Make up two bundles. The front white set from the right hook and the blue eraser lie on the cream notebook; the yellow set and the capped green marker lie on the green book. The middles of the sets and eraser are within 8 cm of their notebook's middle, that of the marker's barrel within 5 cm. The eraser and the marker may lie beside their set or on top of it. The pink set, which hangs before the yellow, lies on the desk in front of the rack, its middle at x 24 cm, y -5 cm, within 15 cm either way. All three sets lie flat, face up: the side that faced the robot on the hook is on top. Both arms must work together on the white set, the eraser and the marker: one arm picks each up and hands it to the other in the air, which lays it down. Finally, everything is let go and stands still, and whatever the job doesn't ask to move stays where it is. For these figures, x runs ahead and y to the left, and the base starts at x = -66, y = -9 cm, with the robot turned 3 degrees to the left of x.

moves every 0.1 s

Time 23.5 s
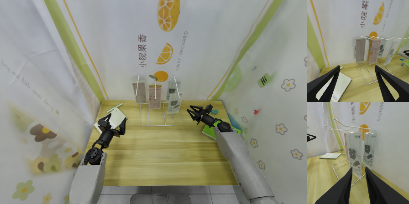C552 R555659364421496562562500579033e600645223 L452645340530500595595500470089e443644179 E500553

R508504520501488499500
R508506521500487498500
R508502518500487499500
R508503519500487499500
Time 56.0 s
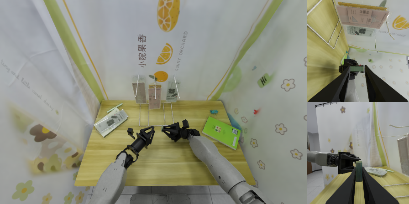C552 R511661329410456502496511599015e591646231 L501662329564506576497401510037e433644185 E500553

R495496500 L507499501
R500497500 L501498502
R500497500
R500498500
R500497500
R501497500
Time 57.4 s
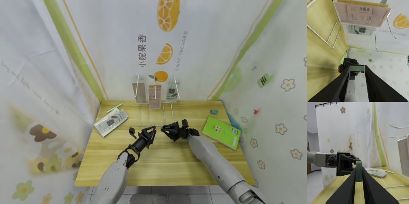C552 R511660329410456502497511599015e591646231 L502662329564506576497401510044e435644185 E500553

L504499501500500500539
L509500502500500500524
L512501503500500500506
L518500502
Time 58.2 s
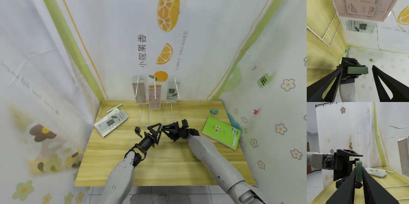C552 R511660329410456502497511599015e591646231 L510662331565506576497401510075e439646187 E500553

hold
hold
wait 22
L500498500500500500460
L500498500500500500460
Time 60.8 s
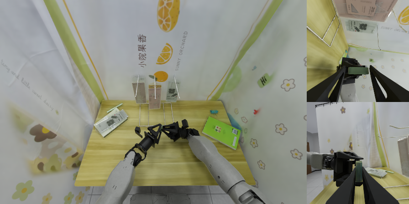C552 R511660329410456502497511599015e591646231 L510662331564506576497401510055e440646187 E500553

L501498500500500500460
L501499500500500500460
L500499500500500500460
L500499500500500500460
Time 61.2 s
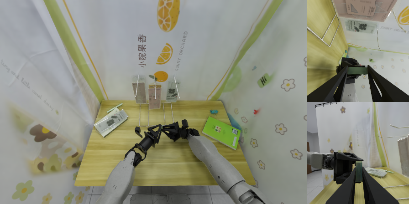C552 R511661329410456502497511599015e591646231 L510662331564506576497401510050e440646187 E500553

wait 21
R500498500500500500520
R500498500500500500520
R500498500500500500516
L501498500
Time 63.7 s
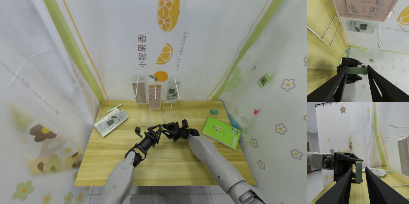C552 R511661329410456502497511599033e591646231 L510663331564506576497401510050e439646187 E500553

L500498500
L500498500
L500498500
L500498500
L500498500
L487499500500500501490
L474499500
R507498500 L461507504501497510490
R515498500 L453513510503494520490
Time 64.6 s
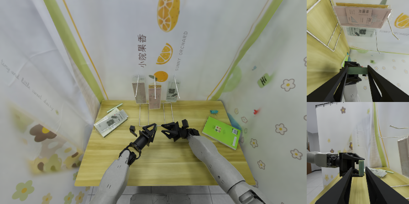C552 R512660329410456501496510599033e592646231 L500664333561510578506400508050e435645188 E500553

R520499504501501498500e517494503 L455519511503494526490
R522500508501502497500e519492505 L455519514503493528490
R518503521503506492500 L454518516503492529490e485495505
R512502535505510489500 L453517517503492528490e488496506
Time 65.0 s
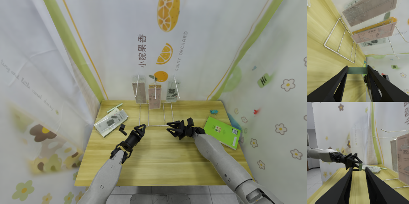C552 R519662334407462506503508600033e597644233 L482673338545529584544411508050e426643189 E500553

R508501542506511487500 L451514520501492527490
R506501545506511487500 L451514521498493528490
R507502544505510487500 L447513522496493528490
R507502544504509488500 L445511524495493527490
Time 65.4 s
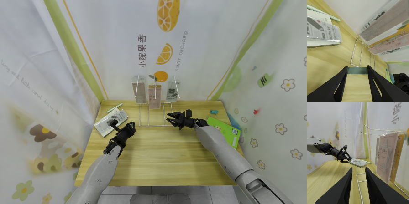C552 R521663351404478518518499598033e599642242 L461680346520546586574435518050e420642195 E500553

R508502544502508490500 L445509526492492526490
R509502545500507491500 L444508527489492526490e495499532
R508503544497505492500 L443505529488492525490e499500536
R509503544496503493500 L443505529487491524490
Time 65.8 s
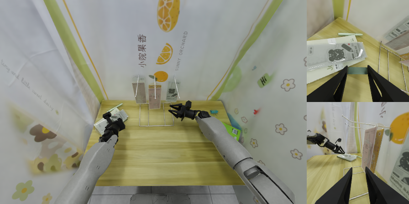C552 R526665369404491526527497596033e598638252 L438686355489563577589472536050e417641208 E500553

R507502543496503494500 L447507528488492523490
R503500541496503494500 L450508527489493522490
R494499528497502496500 L468513517493495514490e512502526
R488499517498501498500 L482514510497497506490e516504512
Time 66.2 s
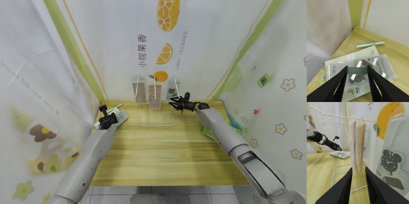C552 R527665383405498530530498595033e594633263 L419689364465565567589500546050e418641221 E500553

R484500507 L497518502
R483504501 L508524497
R488503499 L503516498
R494501500 L499508499e510502499
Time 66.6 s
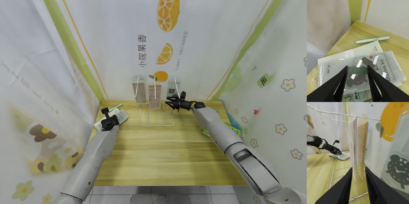C552 R521665383405499530530499595033e591633265 L421697364466567566589500545050e422643222 E500553

R498501500 L498502500e509502498
L500502498
L503503497
L501502497
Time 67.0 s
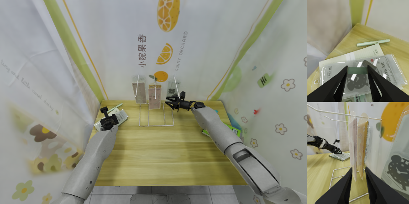C552 R520665383405499530530499595033e591633265 L420696365465566567589500546050e423643222 E500553

L500501498
L500501498
L500501498
hold
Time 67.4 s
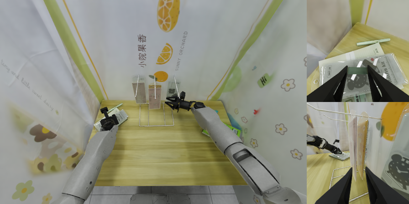C552 R520666383405499530530499595033e591633265 L420697364465566566589500546050e423643222 E500553

hold
R500498500
R500498500
R500498500 L500498500
R500498500
R500498500
R500498500 L500498500
R500498500
R500498500
hold
R500498500
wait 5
R500498500
R497498500 L500498500500500500521
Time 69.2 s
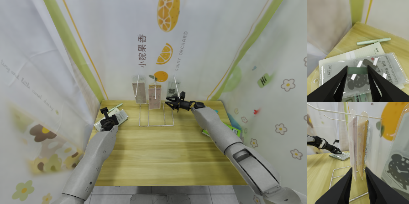C552 R520666383405499530530499595033e590633265 L420697364465566566589500546050e423643222 E500553

R495498500 L500498500500500500521
R489499501 L500497500500500500519
R483499501 L500496500
R475498501 L500484500e507501497
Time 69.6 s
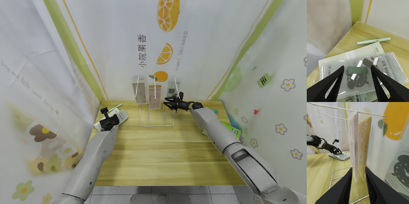C552 R517667383405500530530500595033e589634265 L420697364466567566589501546068e424643222 E500553

R473497501 L501471500e508502496
R476496501 L505464502
R479496501 L510466502
R486498501 L509475501
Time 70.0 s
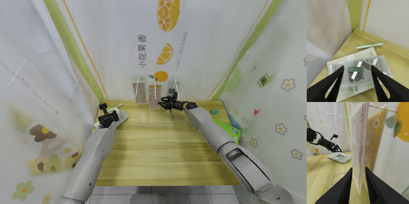C552 R508667383405499530530500595033e584634266 L422685364466567566589500546068e426644221 E500553

R491498501 L508483501e518504499
R497498501 L504491500e517504498
R499498501 L505498499
L508501499
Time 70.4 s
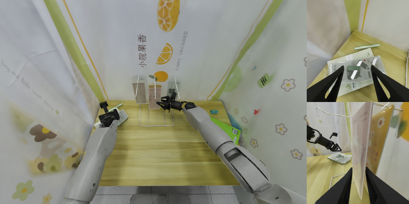C552 R506666383405499530530500595033e583634266 L424683364466567566589500546068e430646220 E500553

hold
R500498501 L498497501
L499497501
L500497501
L500498500
L500498500
L500498500
L499498500
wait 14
R501499500500500500495
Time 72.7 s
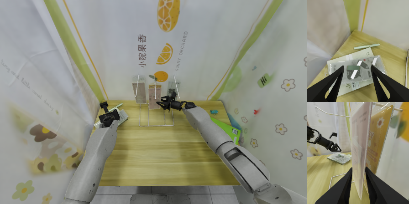C552 R506666383405499530530500595032e583634267 L424682364466567566589500546068e430646220 E500553

R500499500500500500495
R500498500500500500495
R500498500500500500495
R500498500500500500495
